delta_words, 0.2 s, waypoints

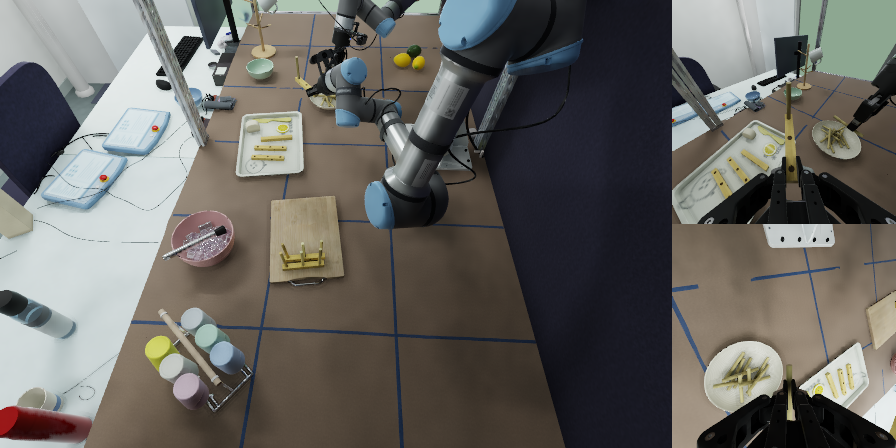R -13 837 1357, -21 92 -33, -31 -38 -87, 8. L -90 769 1138, -46 63 63, 81 0 59, 18. Camera 1015, -1 82 57, 100 1 0

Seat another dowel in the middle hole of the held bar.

R left 15 up 39 near 25 tipnear 14 cw 18 tipright 2 close 8 L right 0 close 18
